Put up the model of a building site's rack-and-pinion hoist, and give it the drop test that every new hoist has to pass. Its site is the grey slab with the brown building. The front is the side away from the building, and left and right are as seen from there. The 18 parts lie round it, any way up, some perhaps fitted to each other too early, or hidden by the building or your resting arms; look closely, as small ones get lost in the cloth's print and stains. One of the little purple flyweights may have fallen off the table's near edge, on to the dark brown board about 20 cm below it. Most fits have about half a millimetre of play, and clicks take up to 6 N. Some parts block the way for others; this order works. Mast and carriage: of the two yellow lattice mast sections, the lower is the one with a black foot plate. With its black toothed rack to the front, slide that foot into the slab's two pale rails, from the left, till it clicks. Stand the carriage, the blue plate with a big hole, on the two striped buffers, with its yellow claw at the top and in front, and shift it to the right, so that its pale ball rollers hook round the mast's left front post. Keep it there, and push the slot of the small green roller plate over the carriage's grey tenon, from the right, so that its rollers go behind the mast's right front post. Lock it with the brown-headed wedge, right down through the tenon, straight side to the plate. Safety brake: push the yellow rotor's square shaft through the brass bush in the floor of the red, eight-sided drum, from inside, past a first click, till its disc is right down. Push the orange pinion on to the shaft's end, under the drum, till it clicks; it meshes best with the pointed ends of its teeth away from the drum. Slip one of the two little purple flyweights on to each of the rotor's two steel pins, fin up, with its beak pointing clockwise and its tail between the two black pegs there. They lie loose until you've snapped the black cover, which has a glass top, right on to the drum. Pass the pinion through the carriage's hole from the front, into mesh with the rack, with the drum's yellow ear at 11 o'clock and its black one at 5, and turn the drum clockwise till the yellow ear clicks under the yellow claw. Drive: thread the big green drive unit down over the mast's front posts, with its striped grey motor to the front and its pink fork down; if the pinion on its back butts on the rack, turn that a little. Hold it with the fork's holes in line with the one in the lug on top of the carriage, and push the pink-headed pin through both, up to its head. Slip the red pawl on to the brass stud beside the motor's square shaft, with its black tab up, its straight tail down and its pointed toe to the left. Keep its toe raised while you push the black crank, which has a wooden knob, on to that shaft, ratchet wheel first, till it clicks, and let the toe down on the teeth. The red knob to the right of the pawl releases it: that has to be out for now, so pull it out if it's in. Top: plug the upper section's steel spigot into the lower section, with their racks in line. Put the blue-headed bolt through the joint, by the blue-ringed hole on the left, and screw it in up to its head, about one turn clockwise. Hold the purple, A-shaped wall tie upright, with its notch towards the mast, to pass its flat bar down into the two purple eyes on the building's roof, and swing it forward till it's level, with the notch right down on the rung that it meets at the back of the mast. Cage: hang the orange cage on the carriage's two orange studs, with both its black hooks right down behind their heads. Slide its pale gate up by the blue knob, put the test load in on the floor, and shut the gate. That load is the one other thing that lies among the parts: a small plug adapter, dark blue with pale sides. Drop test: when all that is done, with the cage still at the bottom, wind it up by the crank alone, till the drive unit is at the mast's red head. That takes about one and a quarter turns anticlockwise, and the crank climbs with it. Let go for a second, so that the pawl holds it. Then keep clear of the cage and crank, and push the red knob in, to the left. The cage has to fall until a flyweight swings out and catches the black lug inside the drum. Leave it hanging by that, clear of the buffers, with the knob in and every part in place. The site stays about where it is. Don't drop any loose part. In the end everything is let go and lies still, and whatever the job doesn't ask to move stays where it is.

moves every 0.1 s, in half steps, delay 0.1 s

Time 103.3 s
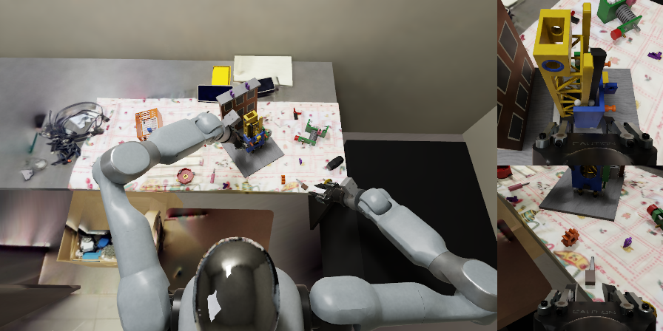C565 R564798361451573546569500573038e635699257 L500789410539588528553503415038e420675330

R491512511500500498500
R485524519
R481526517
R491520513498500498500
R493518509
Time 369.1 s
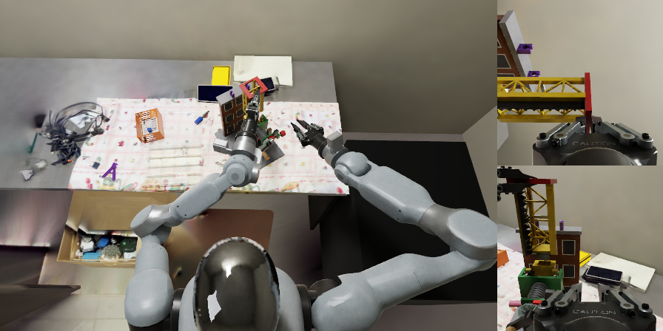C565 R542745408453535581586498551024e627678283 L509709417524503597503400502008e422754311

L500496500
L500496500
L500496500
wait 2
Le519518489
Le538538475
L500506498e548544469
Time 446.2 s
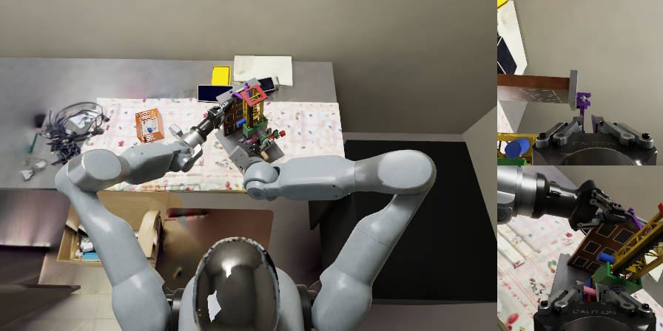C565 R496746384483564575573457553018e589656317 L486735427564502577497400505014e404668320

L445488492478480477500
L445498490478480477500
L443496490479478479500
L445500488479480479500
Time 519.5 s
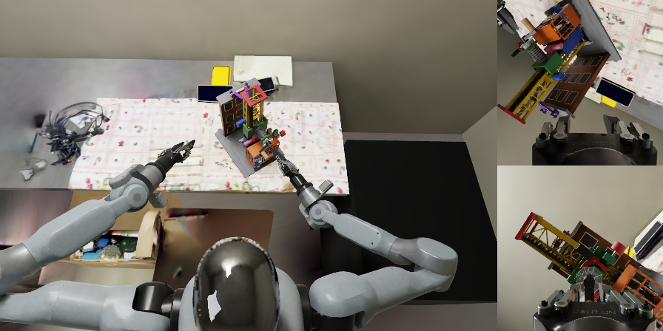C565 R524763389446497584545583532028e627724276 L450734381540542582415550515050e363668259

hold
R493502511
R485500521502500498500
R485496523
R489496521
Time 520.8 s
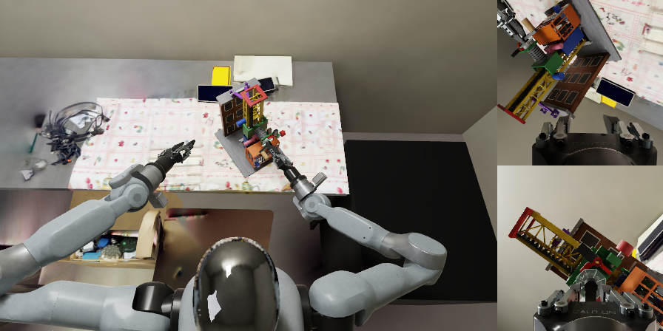C565 R518763396446497584546583532028e623729280 L450734381540542582415550515050e363668259

hold
R502502502500500498471
R502502502500500498471
R500500500500500500482
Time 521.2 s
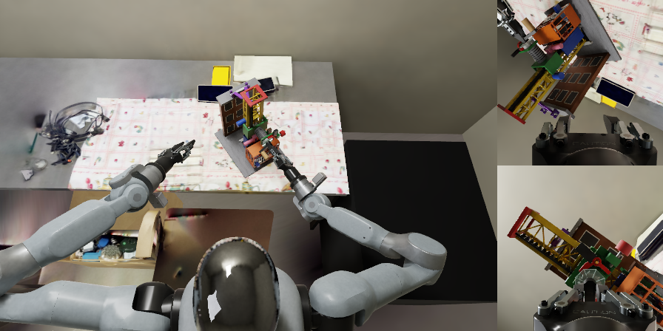C565 R519763396446497584546583532018e623728280 L450734381540542582415550515050e363668259

R500500500500500500482
R500500500500500500482
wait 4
R500496500513500479490
R500494500527500458490
R502492500531500454490
R500490500529500454490
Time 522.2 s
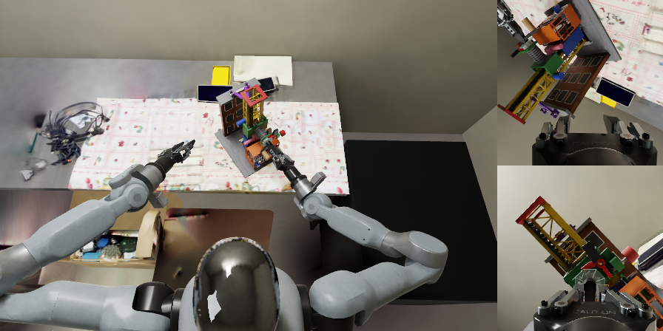C565 R519763396445497584561567542019e624727281 L450734381540542582415550515050e363668259

R500490500529500452490
R500490500529500452490e504492498
R500490500529500454490e504496496
R500490500529500454490
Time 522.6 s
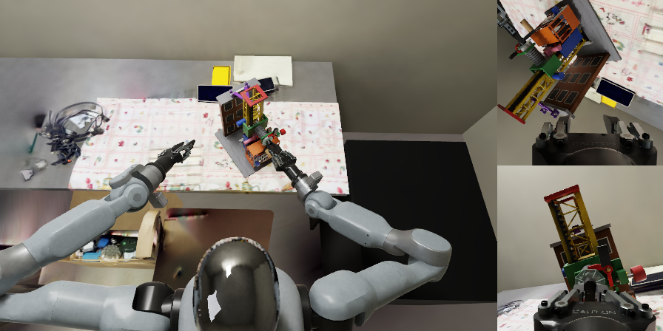C565 R519761396445499583579530553019e625724282 L450734381540542582415550515050e363668259

R500490500529500454490
R500490498529500454490
R498490498529500452490
R498490498531498452490
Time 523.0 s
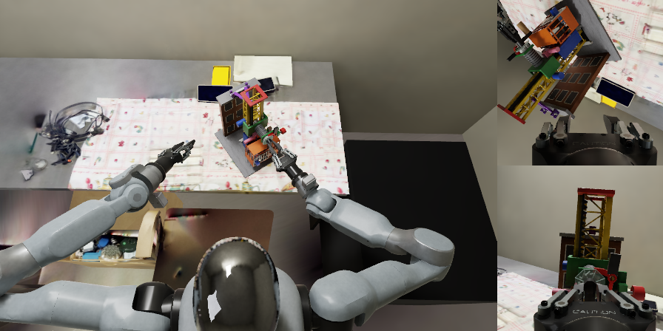C565 R520760396445500583583489555019e625721282 L450734381540542582415550515050e363668259

R498490498529498452490
R498492498529500454490
R498492498529500454490
R498492498529500452490
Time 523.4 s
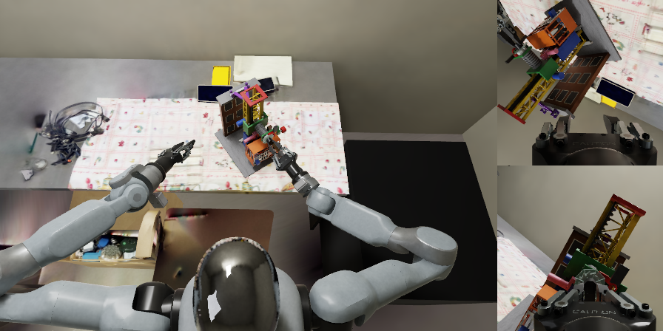C565 R520758397445500583571449548019e626719282 L450734381540542582415550515050e363668259

R498492498529498452490
R498492498529498452490
R498494498529500452490
R498494498529500454490
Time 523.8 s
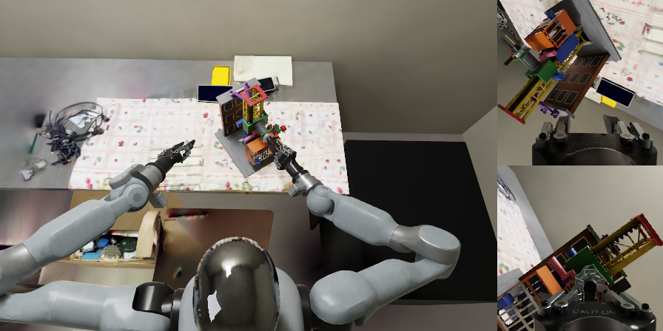C565 R520755397445502583546418532019e626716283 L450734381540542582415550515050e363668259

R500494498529500454490
R500494498529500452490
R498494498529500452490
R498494498527500452490
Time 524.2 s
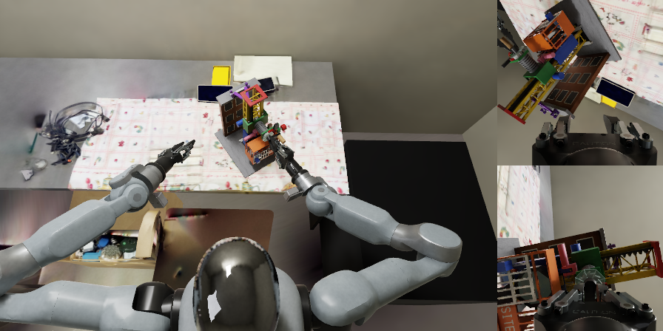C565 R520753397446502584514402511019e626714284 L450734381540542582415550515050e363668259

R500494498527500452490
R500494498529500452490
R500496498529500454490
R500496500527500454490
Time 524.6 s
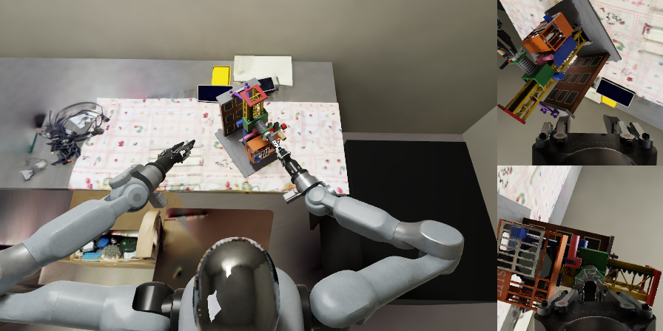C565 R520751397447502585478403488019e626711285 L450734381540542582415550515050e363668259

R500496500527500452490
R500494500529500452490e500500500
R500494500529500454490e500504498
R502496500527502454490
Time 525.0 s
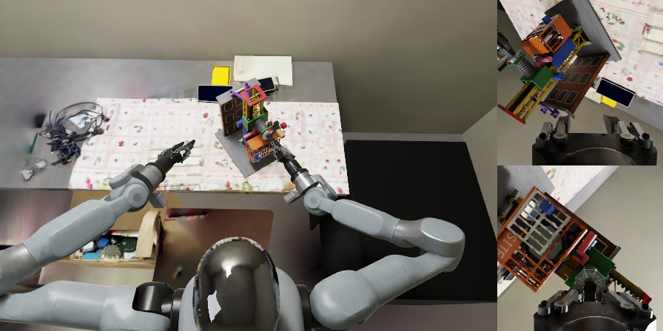C565 R520748397447502585446422468019e626709286 L450734381540542582415550515050e363668259

R502494500529502454490
R502494500529500454490
R502494500529500452490e502502498
R502494502529502452490e502508494
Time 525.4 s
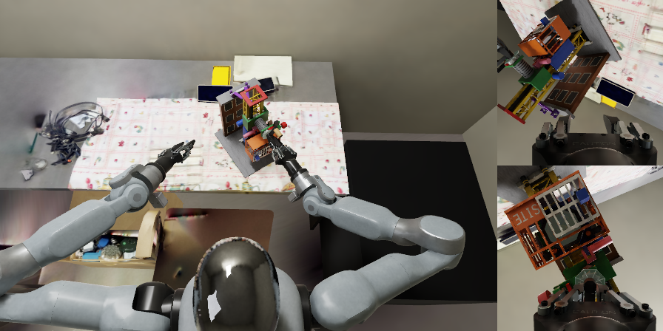C565 R520746397448501585424455454019e626707288 L450734381540542582415550515050e363668259

R502494500529502454490
R502494500529500454490
R502494502527502454490
R502494502529502452490
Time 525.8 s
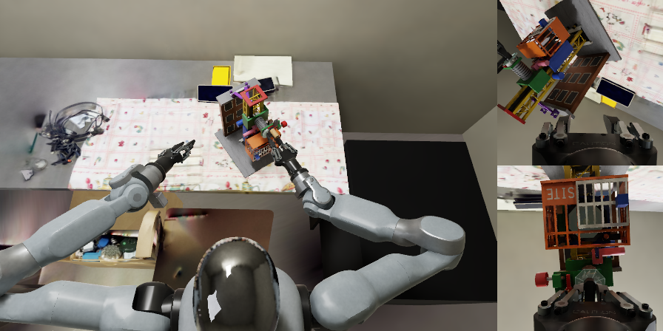C565 R519744396448500586414495448019e626707287 L450734381540542582415550515050e363668259

R504494502529500452490
R504494502529500454490
R504494502529502452490
R504492502529502452490
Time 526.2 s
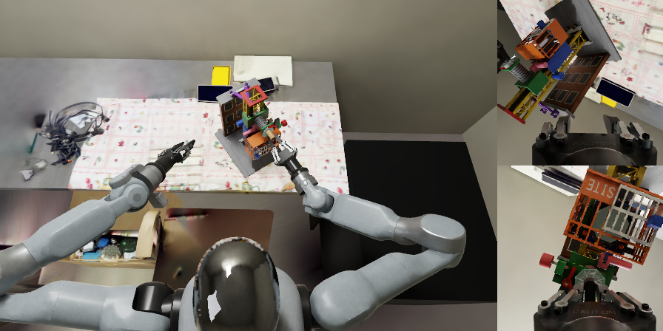C565 R519743396448499586420537452019e626706288 L450734381540542582415550515050e363668259

R504496502516502475490
R504500502504502494490
R504500502
R504500502
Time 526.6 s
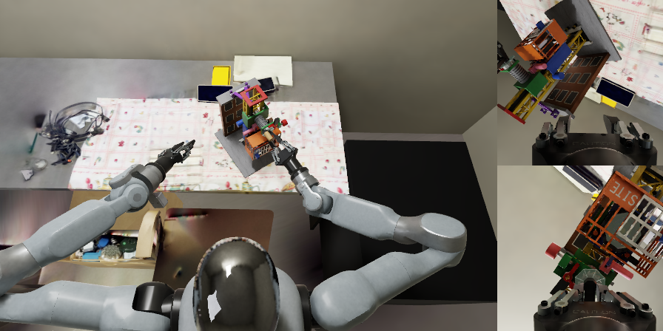C565 R519742396448499586428554457019e626705289 L450734381540542582415550515050e363668259

R504500502
R504500502
R504500502
R504500502
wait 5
R500502500500500500516
R498502500500500500516
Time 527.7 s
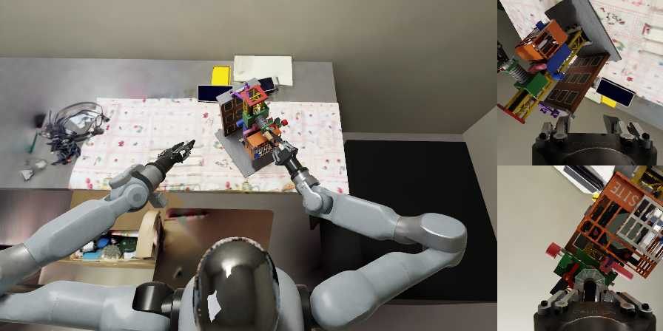C565 R519742396449499586428554457019e626705289 L450734381540542582415550515050e363668259

R498500500500500500513
R492500497
R492500497
R492500497
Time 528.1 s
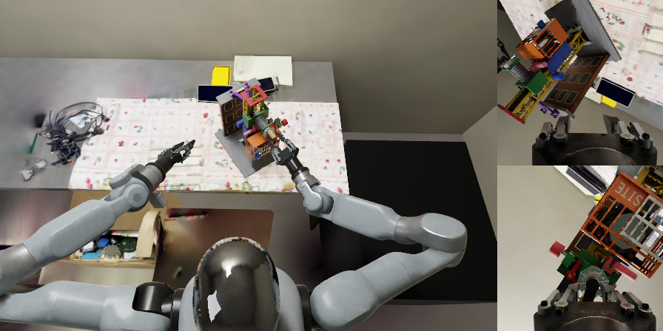C565 R520742397450500587427554458033e626704288 L450734381540542582415550515050e363668259

R490500497
R490500497
R492500497
R492500497
R492500497
R492500497
R490500497
R492498497
R492498497
R503500480493498513500
R514500463486496525500
R515502461477496540500
R512502469471498550500
R508498473469498552500
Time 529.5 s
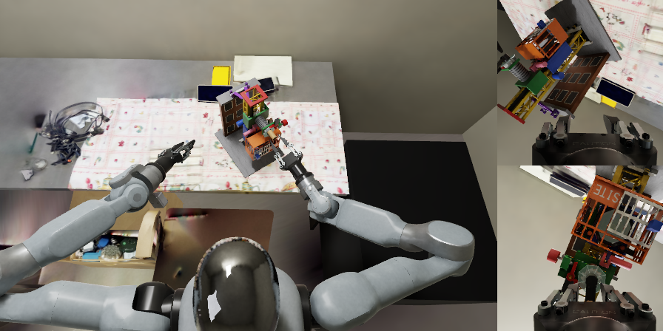C565 R524743391449500586418531452033e629704282 L450734381540542582415550515050e363668259

R506498474469498552500
R506496476470498554500
R506498476470498554500
R507498482469498552500
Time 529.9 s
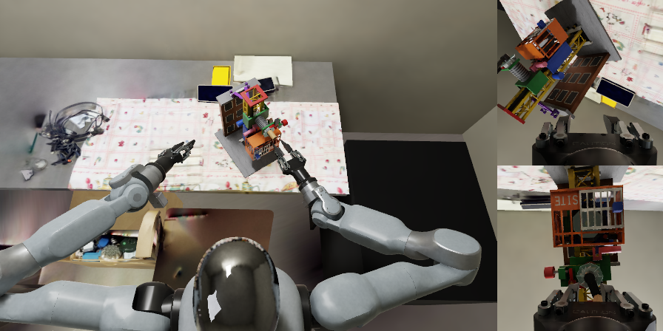C565 R526743387449500586415484449033e631704277 L450734381540542582415550515050e363668259

R501498486469496552500
R499496492471498554500
R498496496471498552500e503518486
R496498496469498552500e503518484
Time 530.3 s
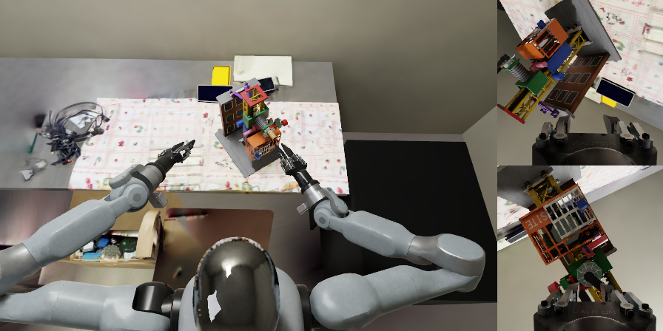C565 R528744385448499585431441457033e632704274 L450734381540542582415550515050e363668259

R500498498469500552500
R498498498469498552500
R498496498469498552500
R500498498471498552500
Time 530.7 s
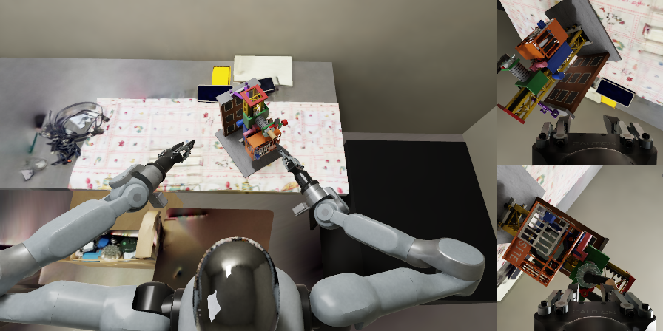C565 R528744385448499585461411475033e632707272 L450734381540542582415550515050e363668259

R498498498471498554500
R500500500469498552500
R498498500469498552500
R498496502469500552500
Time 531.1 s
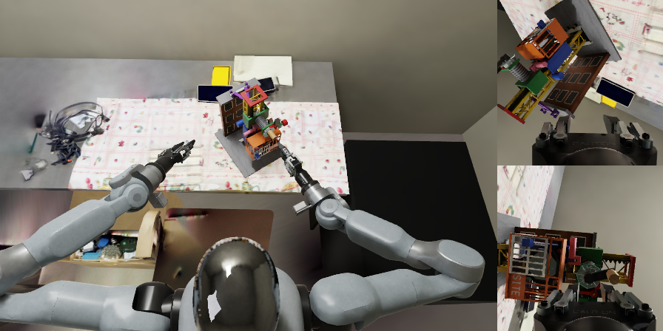C565 R528745385447498585500400498033e632708271 L450734381540542582415550515050e363668259

R498498502469498552500
R492498507471498552500
R491500513469500552500
R487498515469498552500
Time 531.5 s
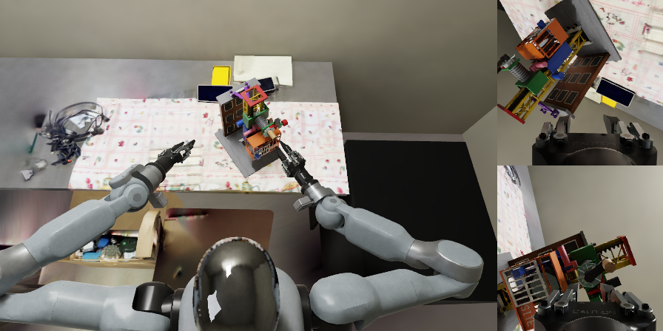C565 R527746386448498585539410522033e632709271 L450734381540542582415550515050e363668259

R487496519471498552500
R485498523469498552500
R483498521469498552500
R483496523469498552500
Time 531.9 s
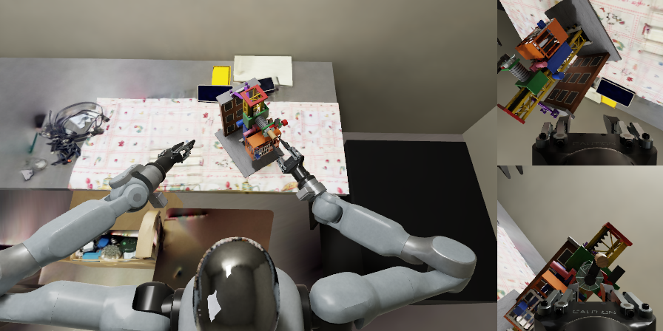C565 R524746390448497585569440540033e630712275 L450734381540542582415550515050e363668259

R483500523469498552500
R482498527482498531500
R480500529495500510500
R487496519
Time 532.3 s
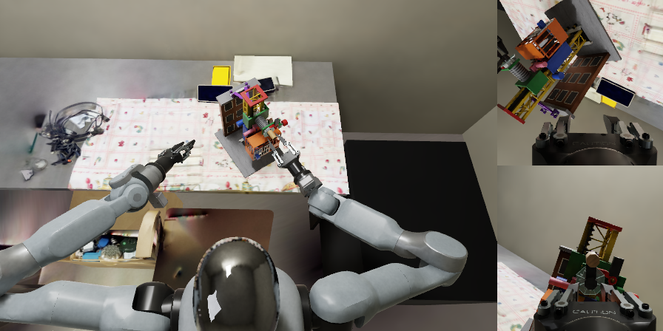C565 R521746395447497585582470549033e628716278 L450734381540542582415550515050e363668259

R496494506
R500496502
R500496502
R500496502
R500496502
R500496502
R500496502
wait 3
R498498500500498500467
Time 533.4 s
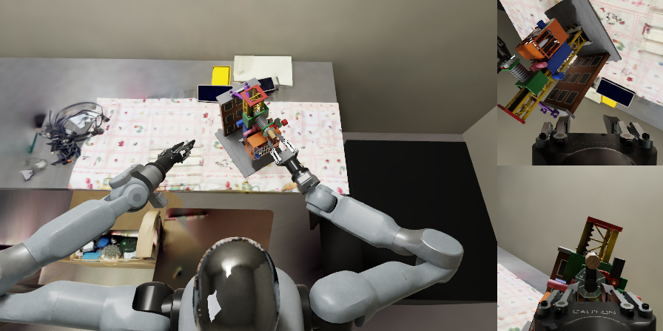C565 R520746397448497585582470549033e627717280 L450734381540542582415550515050e363668259

R498498500500498500467
R500500500500500500478
R500500498500500500482
R500500498500500500482
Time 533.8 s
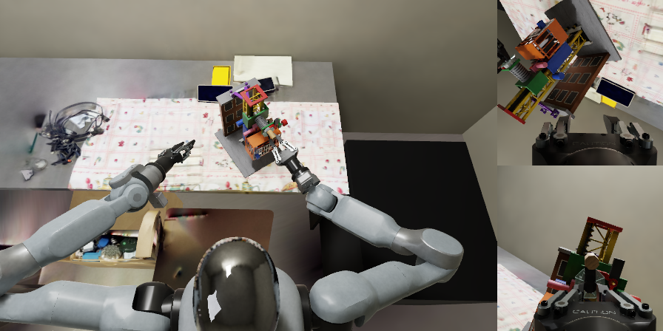C565 R520746397447497585582470549019e627717280 L450734381540542582415550515050e363668259

R500500500500500500482
R500502500
R500500498
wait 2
R502498500513500479490
R502496500525500458490
R502494500531500452490
R500494498531500452490
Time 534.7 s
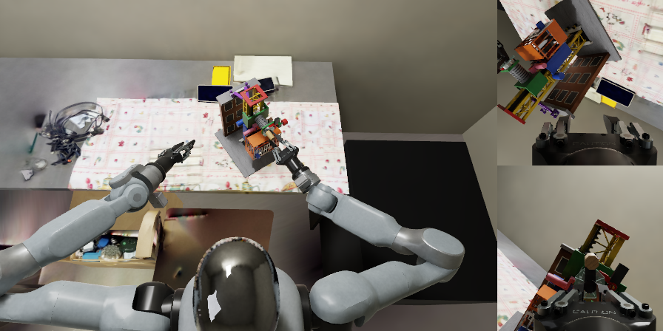C565 R520744397447496585574448544019e627716281 L450734381540542582415550515050e363668259

R500494498529500452490
R502494500529500452490
R500494498531500452490
R500494498531500452490
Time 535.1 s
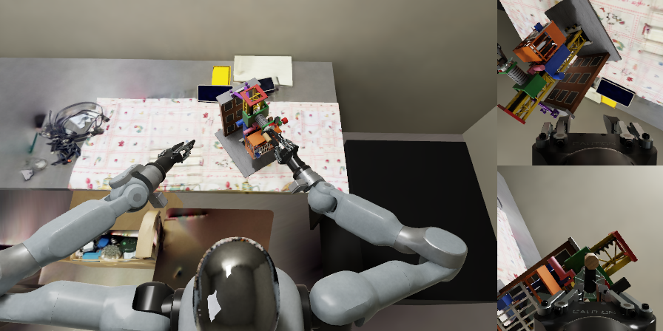C565 R520742397446496584549417528019e628714281 L450734381540542582415550515050e363668259

R500494498529500452490
R500494500529500450490
R500494498529500452490
R500494498529500452490
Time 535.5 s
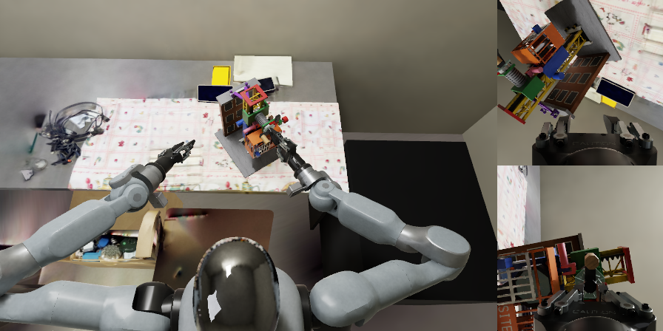C565 R521740397445497583515401506019e628711281 L450734381540542582415550515050e363668259

R500494498529502452490
R500494498529502452490
R500494498529500452490
R500494500531500450490
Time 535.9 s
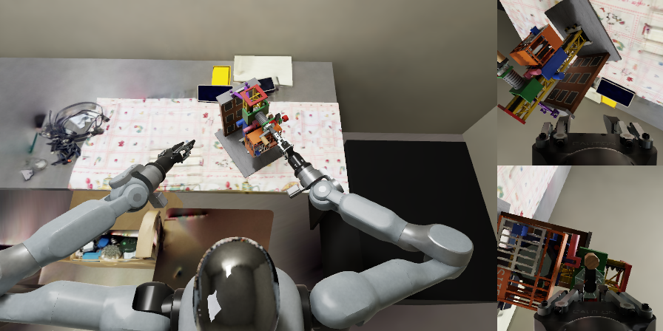C565 R521737397444498583479404483019e628708282 L450734381540542582415550515050e363668259

R500494500531500450490
R500496498529500452490
R500496498529500452490
R500496498529502452490
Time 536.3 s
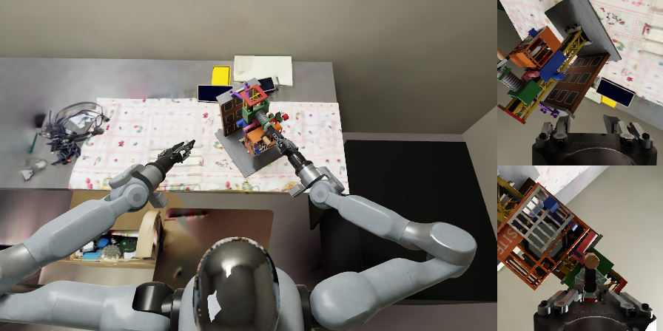C565 R521735397444499583446425462019e629705282 L450734381540542582415550515050e363668259

R500496498529502452490
R500496498529500452490e502498496
R500496500529500452490e502500494
R502496500529502452490
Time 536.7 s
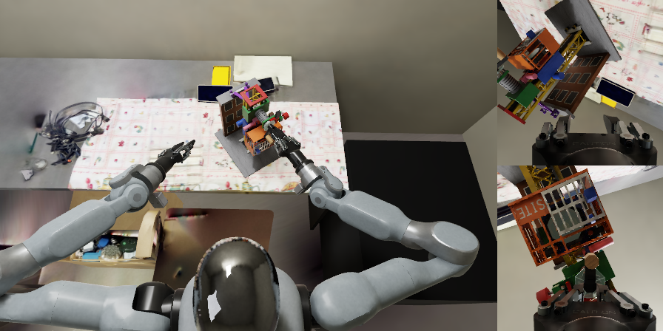C565 R520732397444500583424460448019e629703282 L450734381540542582415550515050e363668259

R500496498529502452490
R500496498529500452490
R502496498529500452490
R502496498529502452490
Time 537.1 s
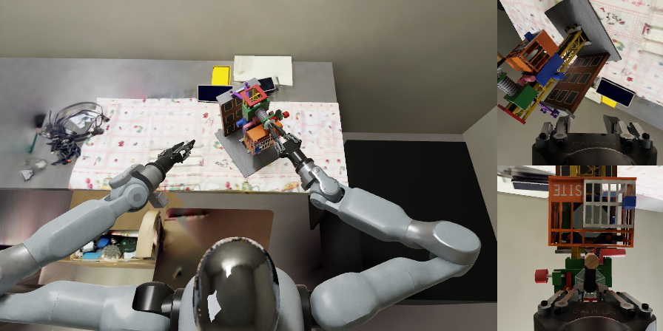C565 R520730397444501583417502444019e629702282 L450734381540542582415550515050e363668259

R500496498529502452490
R500496500529502452490
R502496500529502452490
R502496498529500452490
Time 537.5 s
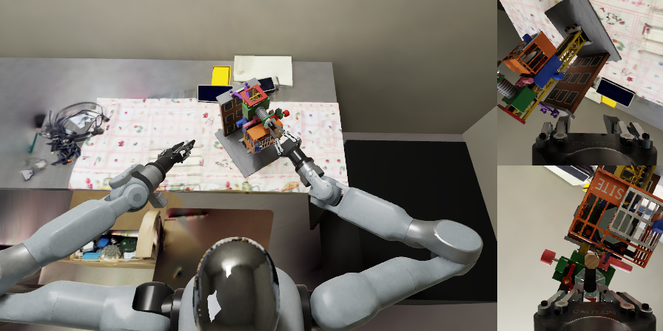C565 R519728397446502584425544450019e629700283 L450734381540542582415550515050e363668259

R502496498529500450490
R502496500529502452490
R502498498531502452490
R500498498531500452490
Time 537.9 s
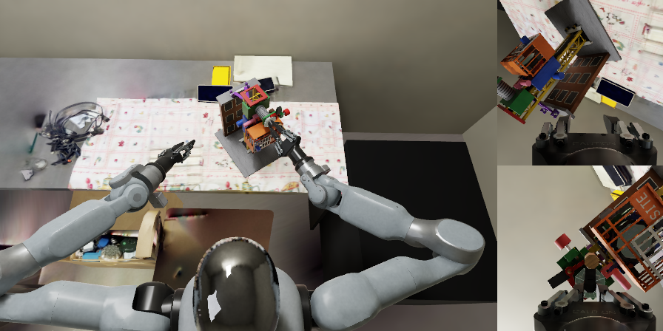C565 R519726396447502584448578465019e629698283 L450734381540542582415550515050e363668259

R502500500516500473490
R502504500502502494490
R502504500
R500504500
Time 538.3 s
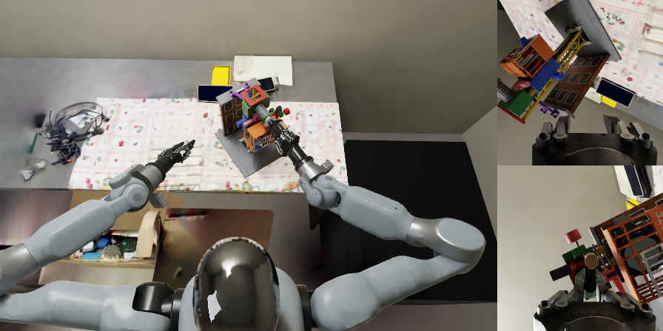C565 R519726396447502585461588474019e629697283 L450734381540542582415550515050e363668259

R502506500
R502506500
R502504500
R502504500
R502506500
R502506500
R502504500
R502504500
R502506500
R500504500500500500516
R500502500500500500516
R500502500500500500513
